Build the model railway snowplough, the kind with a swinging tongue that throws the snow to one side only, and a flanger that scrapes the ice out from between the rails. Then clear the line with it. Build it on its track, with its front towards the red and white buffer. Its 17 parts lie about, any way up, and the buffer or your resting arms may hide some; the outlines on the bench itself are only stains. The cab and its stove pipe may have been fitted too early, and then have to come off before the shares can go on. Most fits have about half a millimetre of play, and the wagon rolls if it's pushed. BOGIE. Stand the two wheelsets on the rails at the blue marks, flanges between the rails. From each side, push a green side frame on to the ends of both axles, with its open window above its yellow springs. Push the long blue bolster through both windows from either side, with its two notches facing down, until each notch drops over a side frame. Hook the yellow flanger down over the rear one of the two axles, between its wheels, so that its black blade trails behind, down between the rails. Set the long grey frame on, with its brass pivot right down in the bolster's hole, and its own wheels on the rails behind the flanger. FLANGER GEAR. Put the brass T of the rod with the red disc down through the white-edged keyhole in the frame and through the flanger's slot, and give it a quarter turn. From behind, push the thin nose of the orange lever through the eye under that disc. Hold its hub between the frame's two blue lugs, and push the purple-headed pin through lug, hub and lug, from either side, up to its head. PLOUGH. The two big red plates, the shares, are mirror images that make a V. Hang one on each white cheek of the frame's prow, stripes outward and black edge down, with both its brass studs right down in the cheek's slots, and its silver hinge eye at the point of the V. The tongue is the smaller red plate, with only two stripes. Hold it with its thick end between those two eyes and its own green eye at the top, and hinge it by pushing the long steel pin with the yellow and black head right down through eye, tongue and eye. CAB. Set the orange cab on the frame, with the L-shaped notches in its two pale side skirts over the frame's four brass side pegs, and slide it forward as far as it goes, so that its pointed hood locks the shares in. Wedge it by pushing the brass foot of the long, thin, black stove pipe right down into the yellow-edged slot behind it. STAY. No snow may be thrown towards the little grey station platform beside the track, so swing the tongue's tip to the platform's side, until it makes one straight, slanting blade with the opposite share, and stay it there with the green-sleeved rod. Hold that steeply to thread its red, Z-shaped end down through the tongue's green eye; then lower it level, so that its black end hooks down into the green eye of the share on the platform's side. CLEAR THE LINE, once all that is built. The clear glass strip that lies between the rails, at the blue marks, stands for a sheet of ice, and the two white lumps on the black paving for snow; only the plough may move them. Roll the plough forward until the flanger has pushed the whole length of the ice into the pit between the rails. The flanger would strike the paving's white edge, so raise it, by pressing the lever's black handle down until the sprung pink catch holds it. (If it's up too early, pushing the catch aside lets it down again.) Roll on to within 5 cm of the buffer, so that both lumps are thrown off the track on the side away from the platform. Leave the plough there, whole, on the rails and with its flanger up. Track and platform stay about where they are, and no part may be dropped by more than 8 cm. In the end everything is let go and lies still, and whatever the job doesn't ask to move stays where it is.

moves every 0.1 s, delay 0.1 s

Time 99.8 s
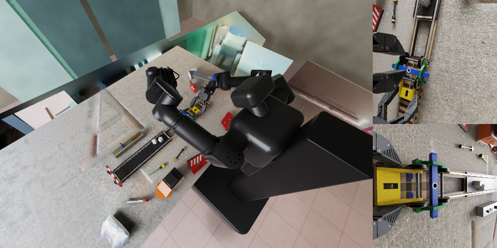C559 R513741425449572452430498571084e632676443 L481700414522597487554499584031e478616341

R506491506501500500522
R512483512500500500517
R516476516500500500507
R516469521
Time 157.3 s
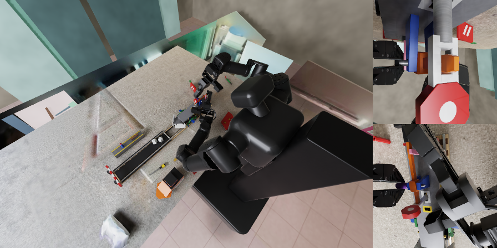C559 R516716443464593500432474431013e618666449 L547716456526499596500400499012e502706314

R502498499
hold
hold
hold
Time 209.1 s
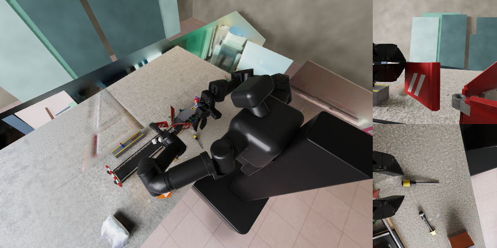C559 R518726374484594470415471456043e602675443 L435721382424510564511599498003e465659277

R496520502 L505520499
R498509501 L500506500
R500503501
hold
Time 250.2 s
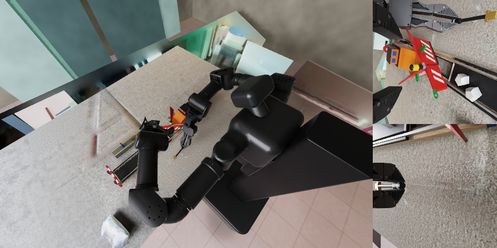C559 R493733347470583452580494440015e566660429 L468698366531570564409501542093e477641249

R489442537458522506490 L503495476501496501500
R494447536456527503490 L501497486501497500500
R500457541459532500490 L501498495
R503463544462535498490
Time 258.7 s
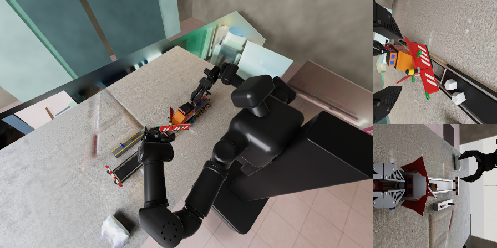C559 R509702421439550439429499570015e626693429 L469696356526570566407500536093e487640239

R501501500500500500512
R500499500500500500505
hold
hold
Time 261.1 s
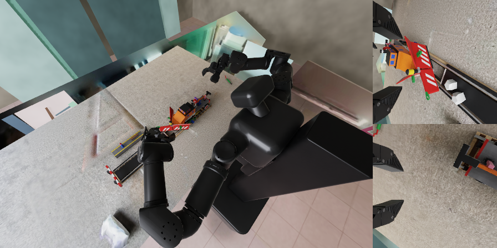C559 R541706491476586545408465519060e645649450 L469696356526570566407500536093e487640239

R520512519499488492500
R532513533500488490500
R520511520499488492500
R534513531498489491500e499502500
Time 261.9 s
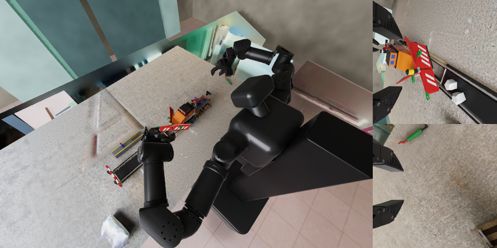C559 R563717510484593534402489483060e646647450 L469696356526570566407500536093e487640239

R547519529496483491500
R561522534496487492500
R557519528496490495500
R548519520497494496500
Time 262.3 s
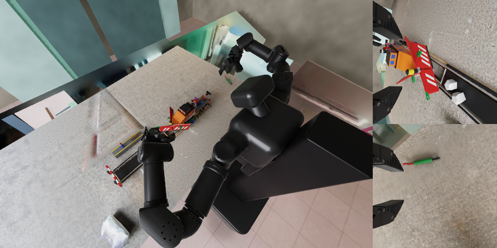C559 R585725521488596526407498462060e639646452 L469696356526570566407500536093e487640239

R535518513498498498500
R519518507
R509515503
R501509501
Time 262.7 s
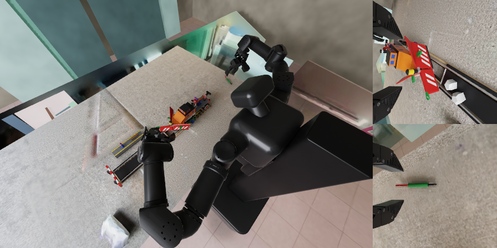C559 R597732527489597524409500459060e636645453 L469696356526570566407500536093e487640239

R500505499
R499502499
R499502499
hold
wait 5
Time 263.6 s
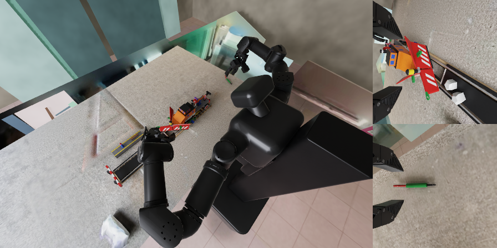C559 R598734527489597523409500459060e636646453 L469696356526570566407500536093e487640239

R499505501500500500477
R499509502500500500477
R499518504499499500483
R499525506499499500493
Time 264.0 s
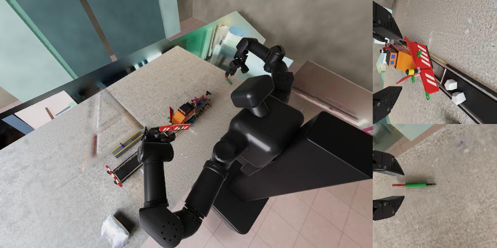C559 R597737528489597523409500458042e634647453 L469696356526570566407500536093e487640239

R497521505
R498516504
R500513503
R500511502
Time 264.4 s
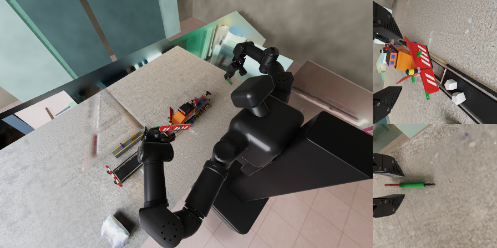C559 R596745530489597523409499458038e628650454 L469696356526570566407500536093e487640239

R501506501
R501502500
hold
hold
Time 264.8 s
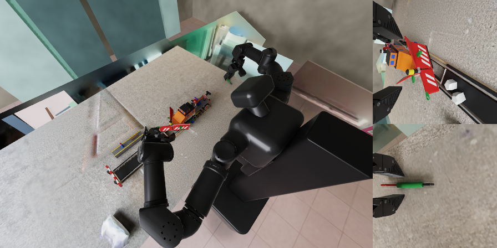C559 R596747530489597523409500458038e626650454 L469696356526570566407500536093e487640239

R501500500500500500462
R501501500501500500462
R501500500501500500473
R501500500500500500489
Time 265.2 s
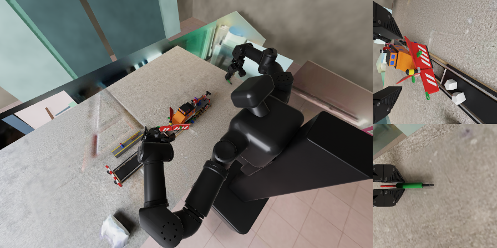C559 R596747530489597523409500458011e627651454 L469696356526570566407500536093e487640239

R499500500500500500489
R499500500500500500489
hold
hold
R499494500 L500495499503502500460
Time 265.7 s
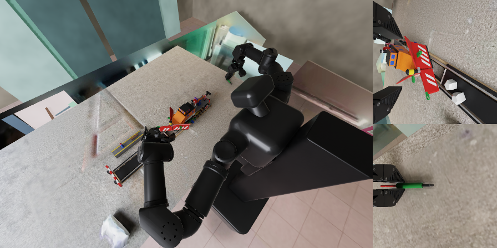C559 R597747530489597523409500458011e627650454 L469696356526570566407500536093e487640239

R499488500 L500490499506503500460
R496473497501499502490 L500486501514505498460
R494462493502498503490 L503481504522509497468
R483456480505495509490 L504482504527511495481
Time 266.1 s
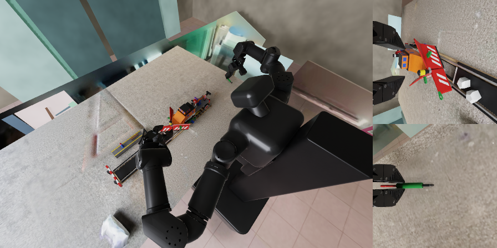C559 R595740528488597523410499457011e632648453 L470690358533557575410494544051e491640236

R486474483504496508490 L503490502519507496490
R490476476505494508490 L503491503520508495500
R488484482503495506490 L505489504517508497500
R485480473503495509490 L505491506520508496500
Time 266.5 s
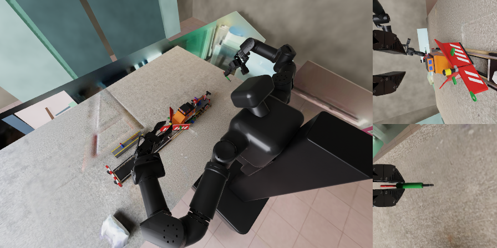C559 R587728520474592528414491450011e650644448 L472682360547528584417482552037e492643236

R485487478502497508490 L505488507518507498500
R485482469503496510490 L506492508520509496500
R486486479502497509490 L505489506518508497500
R483485468500497511490 L511495511516508497500
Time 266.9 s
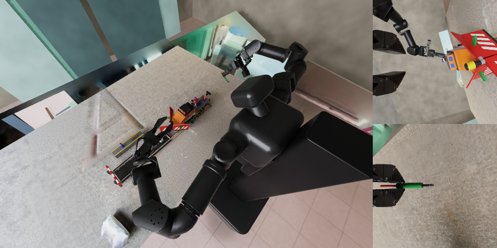C559 R579720510459586530419480445011e661638442 L475675364558500582422469555036e483646244

R469477456500498517490 L515486517522509497500
R465475444498499519490 L516492517514507498500
R465477443495500519490 L510501511504503499500
R464478443491502519490e512479485 L504500505
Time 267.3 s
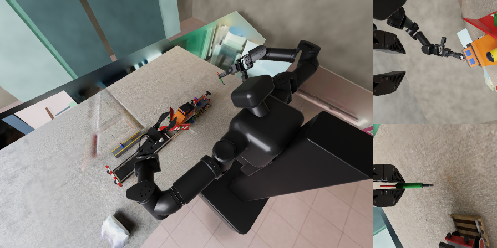C559 R565709492438573528428460444011e670630434 L481670370566480573427458554036e472649257

R463477444489503518490e507483490 L502502502
R464481443486504515490 L499502499
R462481443483505514490 L500502499
R461480444481505512490
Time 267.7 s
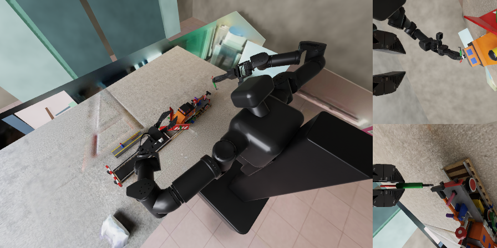C559 R548700469422559520439433459012e673626431 L482670371566480572427458554036e471649258

R459479443479505511490
R458478442477504509490
R458479441476504507490
R457478442474503504490
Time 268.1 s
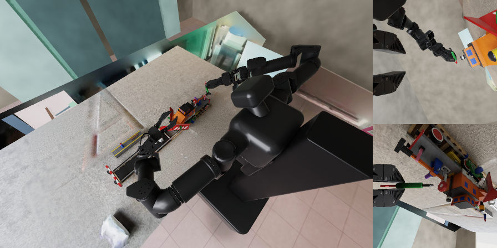C559 R532692446415552509447416490012e669631435 L482670371566480572427458555036e471649258

R457479440473500502490
R455477442473499501490
R456478442472498499490
R456478442473495497490
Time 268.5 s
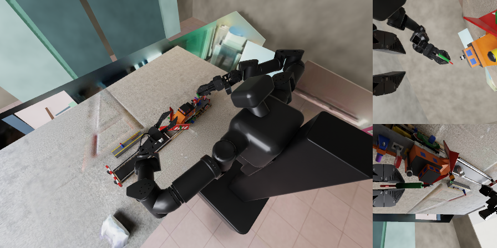C559 R515685422415552489447420527012e655644444 L482670371566480572427458555036e471649258

R456479443473494496490e436554513
R456480445473493495490e432558504
R458484444471491493490
R463489455478491494490
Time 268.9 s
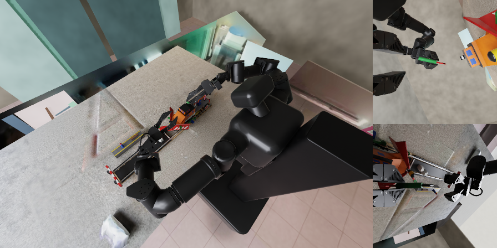C559 R498679397423549460436441550012e631662450 L482670371566480572427458555036e471649258

R469493465483492495490
R480500478489495496490
R487503488494497498490e483515491
R495503495e493510494
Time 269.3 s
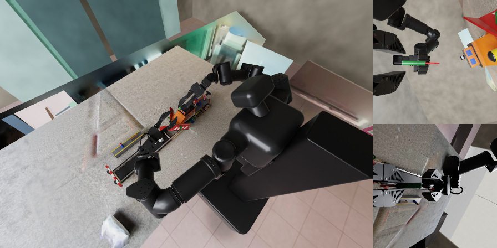C559 R487677384431544442427457554012e613671447 L482670371566480572427458555036e471649258

R497501499
R498500502
R499500502
R499500502
R499500502
R499500502
R499500502
hold
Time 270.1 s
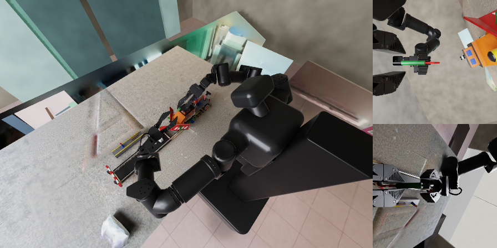C559 R486677383432543440427459554012e611673446 L482670371566480572427458555036e471649258

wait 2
L503499504500500499494
L505498507500500499494
L512497512500501500495
L515495516
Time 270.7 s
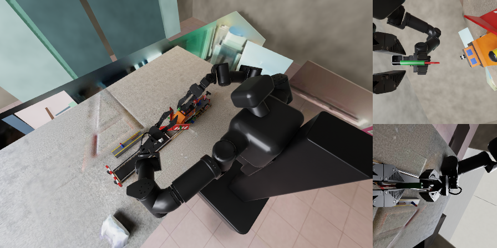C559 R486677383432543441427459554012e611673446 L483670373565479573427459554032e471649259

L514493515
L512493513
L509494510
L508495508
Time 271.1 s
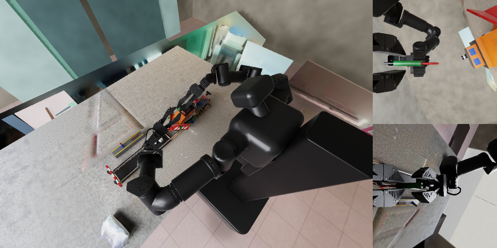C559 R486677383432543441427459554012e611673446 L488669378566479573427459554030e470649260

L505497505
L502498503
L500498502
L500498501
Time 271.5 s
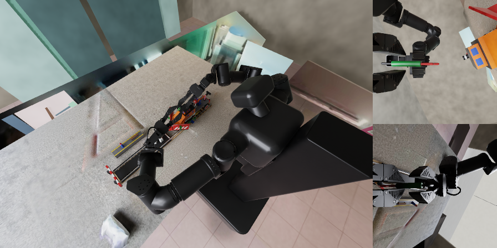C559 R486677383432543441427459554012e611673446 L489668379566479572427459555030e469649261

L500498501
L500498501
hold
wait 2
L501500500500500499470
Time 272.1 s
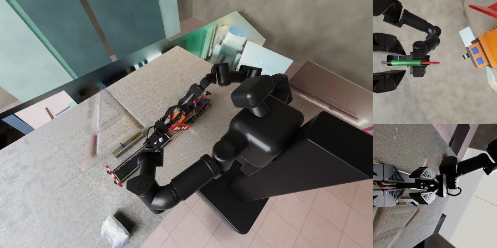C559 R486677383432543441427459554011e611673446 L489668380566479572427458554030e469649261

L501500500500500499470
L501500500500500500480
L500501500500500500490
L500501500500500500490
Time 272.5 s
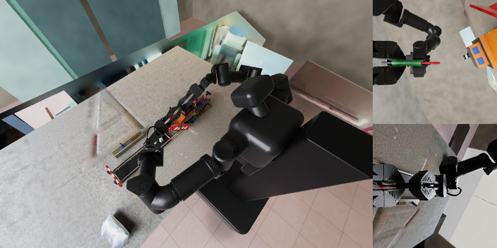C559 R486677383432543441427458554011e611673446 L489667380566479572427459554011e469649261

L501500500500500500490
R500500500500500500514 L501500500
R501500500500500500514
R504498503500500500511
R508495506500500500505
R516490513
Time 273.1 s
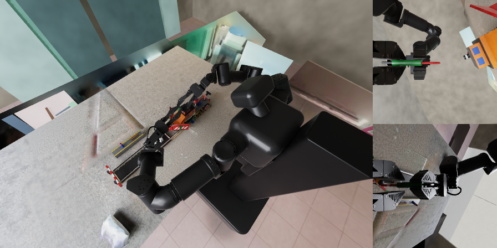C559 R487677384432543441427458554023e613672446 L490667380566479572427458555011e469649261

R522486518
R524485523 L494502502497500500490
R525485523 L489504503493499501490
R521486537501506500500e533491500 L477510505486499504490
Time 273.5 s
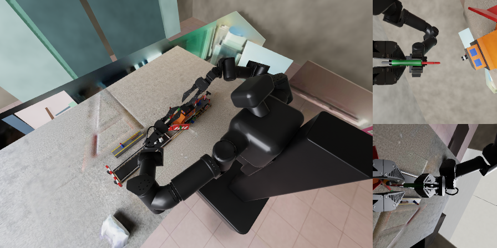C559 R496671391432543441427459554024e623668448 L488669380566482573427461556011e469648261

R518486549501510500500e535491499 L467517507480499505490
R511491548500512500500 L455525510475498507490
R504495545500512500500 L447533512470497508490
R501499530500509500500 L446536513469497508490
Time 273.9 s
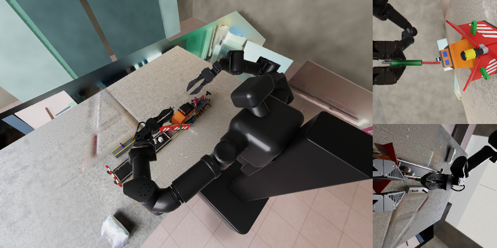C559 R502666410424543451435458563024e634664448 L474681383565513575428478566011e469645261

R500499520500506500500 L449538513471498508490
R501501507 L460536510478498506490
R500501503 L471532507485498504490
L483525503491499502490
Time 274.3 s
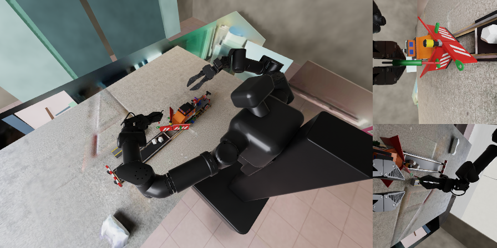C559 R502666417421543456440458568024e638662448 L456697388560546565428497569011e464641273

L493518501496500501490
L498510499
L500503499
hold
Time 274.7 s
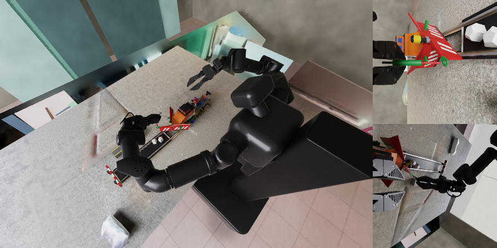C559 R502666417421543457440458568024e638662448 L453704388559551563427500569011e462641278

hold
L499503499501499500490
L499507498501498500490
L499511496
L499511497
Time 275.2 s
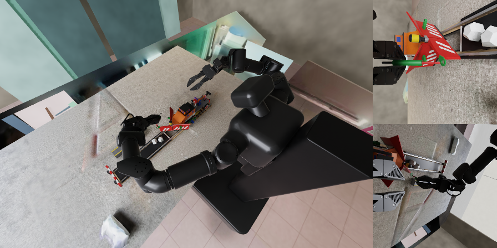C559 R502666417421543457440458568024e638662448 L453705388558550564426499568011e462642277

L498511498497499502490
L500510500495500504490
L502504503495500505490
L503502505495500506490
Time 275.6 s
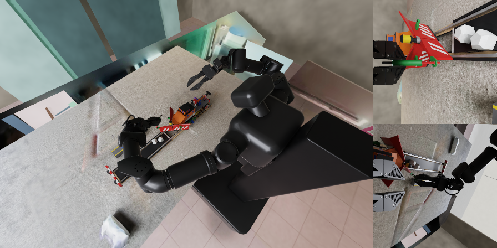C559 R502666417421543457440458568024e638662448 L453710387556556562426500567011e462642277

L503501504494501506490
L503501504494501506490
L503501504494500506490
L503502504494500506490
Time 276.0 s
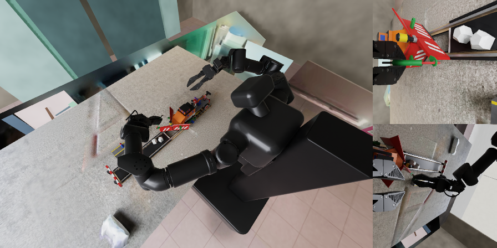C559 R502666417421543457440458568024e638662448 L454712388551566556426500567011e462639279

L503502504495500506490
L503502504495500506490
L503503504494500506490
L503503504494501506490
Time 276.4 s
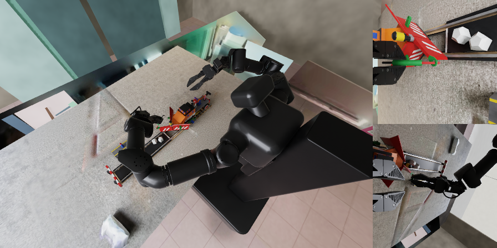C559 R502666417421543457440458568024e638662448 L455713390544574550426499567011e461637282

L503503503494501505490
L503503503494500505490
L502503504494500506490
L502503504494500506490
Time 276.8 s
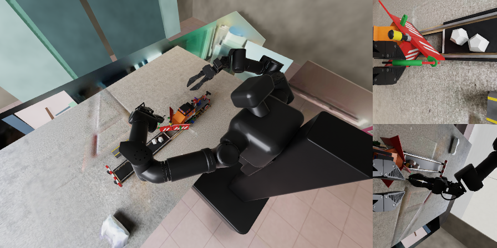C559 R502666417421543457440458568024e638662448 L456716391539582543426500567011e460634287

L502503503494500506490
L502503503494501506490
L502503503494501506490
L502504503494500506490
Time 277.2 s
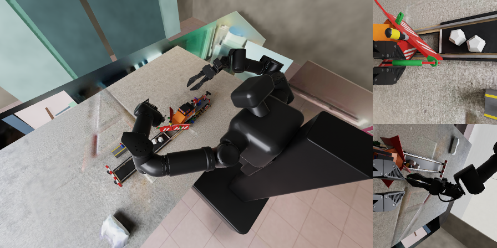C559 R502666417421543457440458568024e638662448 L457718392532588535426500568011e460631293

L502504503494500506490
L502504502494500506490e502487519
L501504502494500506490e503487519
L500504501494500506490
